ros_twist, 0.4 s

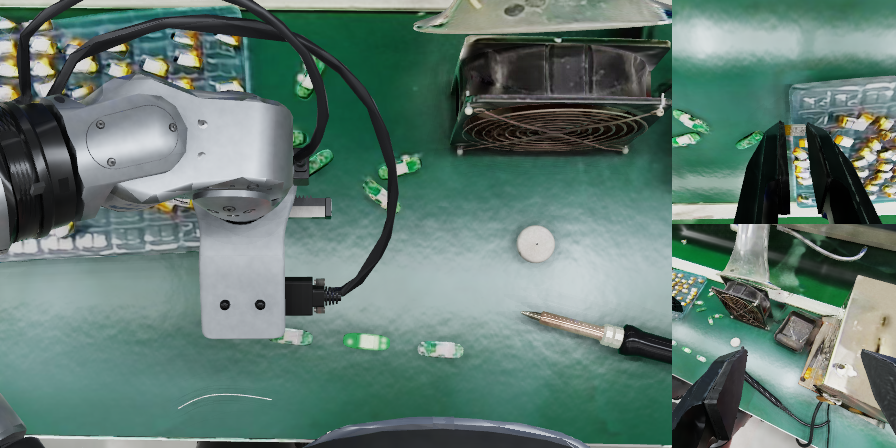R 165 -277 265, 72 34 -61, 39 -92 -5, 80. L 222 100 34, 0 2 -100, -3 100 2, 14. Camera 109 39 753, 14 1 -99, 3 -100 0

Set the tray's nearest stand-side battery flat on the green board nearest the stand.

right_twist: {linear: {x: 0.000, y: 0.000, z: 0.000}, angular: {x: 0.00, y: 0.00, z: 0.00}}
right_gripper: {position: 0.080}
left_twist: {linear: {x: -0.148, y: -0.202, z: 0.000}, angular: {x: -0.03, y: 0.00, z: -0.15}}
left_gripper: {position: 0.009}
